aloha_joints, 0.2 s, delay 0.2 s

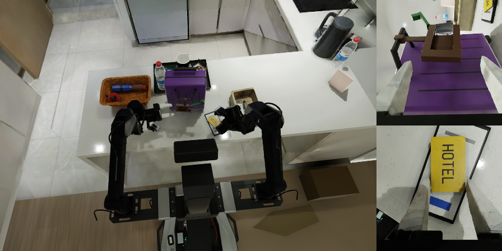R joints 19 126 -39 -35 8 -15, 383 -170 22, 50 34 -80, 58 -82 1, 45. L joints -12 148 -64 -84 -74 94, 434 83 139, 9 -100 1, 0 -1 -100, 85. Camera -141 27 1065, 46 -3 -89, -10 -100 -2
[-0.207, 2.589, -1.123, -1.461, -1.284, 1.632, 0.86, 0.325, 2.192, -0.680, -0.607, 0.147, -0.262, 0.46]

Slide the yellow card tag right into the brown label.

[-0.226, 2.536, -1.152, -1.233, -1.255, 1.781, 0.87, 0.326, 2.177, -0.684, -0.587, 0.148, -0.255, 0.00]
